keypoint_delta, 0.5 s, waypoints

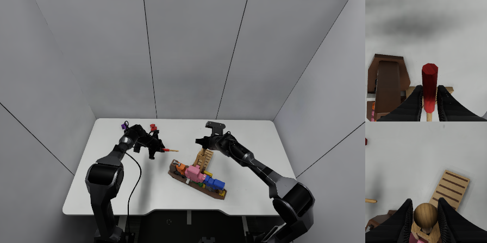R 131 743 485, -18 81 55, 98 22 1, 23. L -87 847 507, 48 86 15, 9 -22 97, 13. Camera 970, 2 77 63, 100 -2 0

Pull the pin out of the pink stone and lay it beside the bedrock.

R534541556504496502458493498 L453548496485515463497500486
